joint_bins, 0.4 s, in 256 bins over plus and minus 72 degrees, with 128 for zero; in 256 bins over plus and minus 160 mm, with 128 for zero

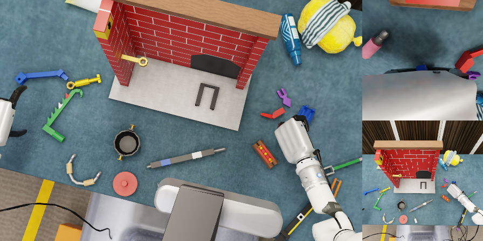R joints 39 -90 -1 -58 -88 54 -43, 466 -289 25, 39 -31 -87, 61 79 -1, 17, tips -13 81 127, -11 121 133, -17 90 80, -35 89 75, -54 94 72. L joints -7 -68 -5 -91 81 84 12, 349 419 177, 47 -42 -78, 87 9 48, 102, tips 20 37 128, 20 154 137, 24 86 78, 40 87 71, 58 93 65. Camera 195 -17 1360, 17 4 -98, 21 -98 0

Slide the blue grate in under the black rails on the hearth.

132 143 135 85 143 122 95 0 128 128 128 128 128 128 128 128 128 128 128 128 128 128 128 128 128 128 128 128 128 128 255 128 128 128 128 128 128 128 128 128 128 128 128 128 128 128
